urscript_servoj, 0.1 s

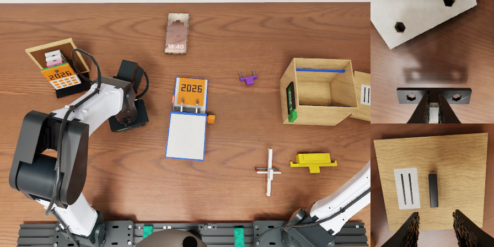R joints -43 131 110 -57 -8 -28, 379 -578 87, 25 -6 -97, -24 -97 0, 34. L joints -16 104 60 -42 0 -31, 305 173 36, 4 -1 -100, 28 -96 2, 7. Camera 3 20 883, 34 0 -94, 0 -100 0
servoj([-0.7472, 2.2806, 1.9282, -0.9959, -0.1460, -0.4963]) # right
rq_move(163) # right
servoj([-0.2845, 1.8136, 1.0407, -0.7350, -0.0002, -0.5429]) # left
rq_move(235) # left

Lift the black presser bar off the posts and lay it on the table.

rq_move(162) # right
servoj([-0.2709, 1.8510, 1.0181, -0.7245, 0.0017, -0.5452]) # left
rq_move(255) # left
